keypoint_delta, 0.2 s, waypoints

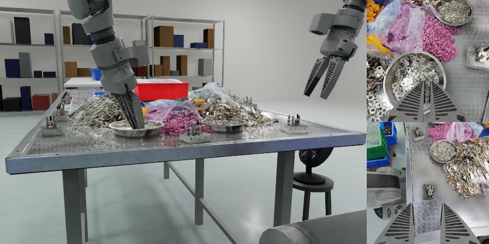R 381 73 908, -37 93 -7, -19 0 98, 69. L -122 163 839, 26 93 26, 66 2 -75, 12. Camera 187, 0 17 98, 100 0 0

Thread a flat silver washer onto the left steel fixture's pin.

R500500500501500495499500504 L500503501502500495496500502
